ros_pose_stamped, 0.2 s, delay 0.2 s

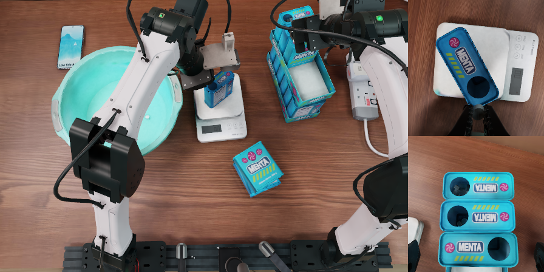R 481 -191 239, 57 17 -80, 28 -96 0, 88. L 398 44 170, 7 -33 -94, -98 -18 -1, 8. Camera 25 43 903, 30 1 -95, -1 -100 -2
right_pose: {position: {x: 0.4813, y: -0.1914, z: 0.2393}, orientation: {x: -0.940, y: -0.134, z: -0.309, w: 0.047}}
right_gripper: {position: 0.0878}
left_pose: {position: {x: 0.3983, y: 0.0442, z: 0.1696}, orientation: {x: 0.755, y: -0.632, z: 0.135, w: 0.107}}
left_gripper: {position: 0.0077}

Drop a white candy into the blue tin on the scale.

right_pose: {position: {x: 0.4811, y: -0.1914, z: 0.2392}, orientation: {x: -0.940, y: -0.134, z: -0.309, w: 0.046}}
right_gripper: {position: 0.0882}
left_pose: {position: {x: 0.3981, y: 0.0362, z: 0.1582}, orientation: {x: 0.763, y: -0.622, z: 0.136, w: 0.110}}
left_gripper: {position: 0.0000}
